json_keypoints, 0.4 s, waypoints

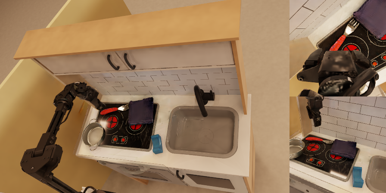R 354 90 182, 19 3 -98, -59 -79 -14, 56. Camera 6 -499 914, 41 43 -80, 21 -90 -38
{"arm": {"points": [331.5, 87.0, 299.6, 376.4, 120.6, 186.9, 331.4, 60.2, 176.6]}}

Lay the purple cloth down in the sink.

{"arm": {"points": [327.6, 51.4, 283.3, 368.7, 75.4, 168.4, 321.3, 30.6, 160.8]}}
